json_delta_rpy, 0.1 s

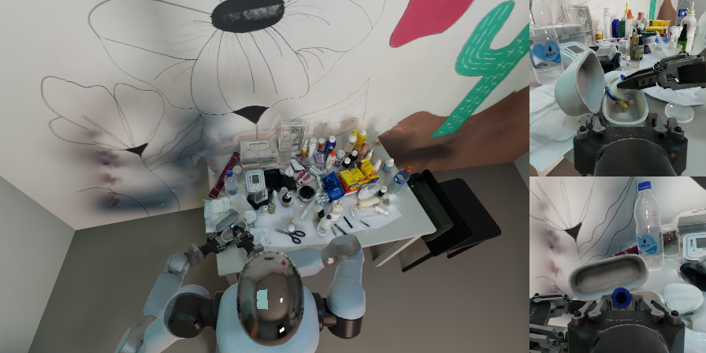R 432 152 60, 79 54 -30, 51 -84 -19, 29. L 406 183 24, 62 -69 -37, -74 -67 0, 61. Camera -101 19 1410, 53 -1 -85, 0 -100 1

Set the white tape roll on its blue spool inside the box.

{"right": {"position": {"x": -1.1, "y": 1.6, "z": 6.6}, "rotation": {"roll": -1.7, "pitch": 0.5, "yaw": 2.8}, "grip": 0.18}, "left": {"grip": 0.44}}
